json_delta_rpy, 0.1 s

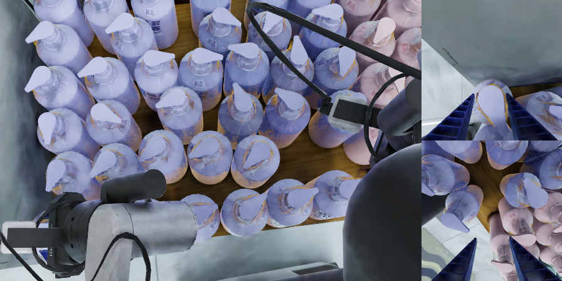R 215 -183 246, 0 1 -100, 85 -53 0, 53. L 180 369 185, 11 70 -70, 99 -15 1, 52. Camera 129 103 978, 20 -3 -98, -17 -99 0

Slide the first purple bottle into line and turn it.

{"right": {"grip": 0.52}, "left": {"position": {"x": 0.0, "y": -0.4, "z": -0.1}}}
